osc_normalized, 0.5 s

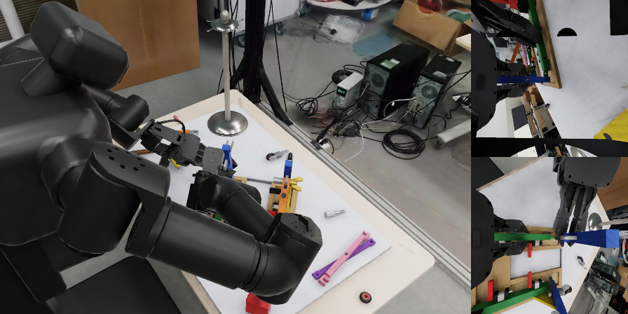R 339 21 33, 36 35 -86, 69 -72 0, 20. L 421 89 94, 69 -54 -47, 70 67 25, 18. Camera -52 -630 977, 40 59 -70, 83 -56 0

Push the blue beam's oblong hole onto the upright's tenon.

[0.000, 0.000, 0.000, 0.000, 0.000, 0.000, 1.00, -0.053, -0.057, -0.019, 0.012, -0.008, -0.016, 1.00]
